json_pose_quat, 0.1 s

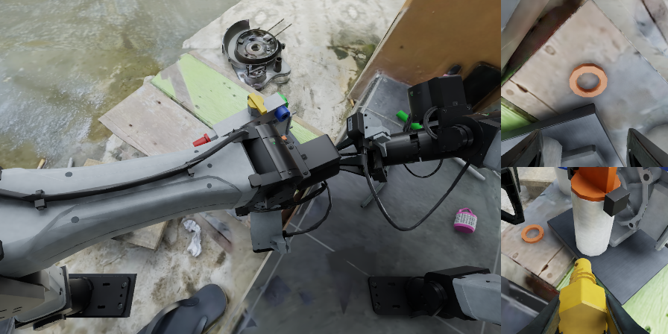R 259 -175 254, 9 81 -57, 99 -12 -1, 28. L 186 -22 216, 16 0 -99, -15 99 -2, 55. Camera 54 0 692, 39 0 -92, 0 -100 0
{"right": {"position": [0.259, -0.175, 0.254], "rotation": [0.310, -0.664, -0.588, -0.342], "gripper": 0.028}, "left": {"position": [0.186, -0.022, 0.216], "rotation": [0.078, -0.076, 0.994, -0.006], "gripper": 0.055}}

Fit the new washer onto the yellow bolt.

{"right": {"position": [0.259, -0.174, 0.254], "rotation": [0.310, -0.664, -0.588, -0.343], "gripper": 0.000}, "left": {"position": [0.187, -0.024, 0.181], "rotation": [0.076, -0.076, 0.994, -0.005], "gripper": 0.056}}
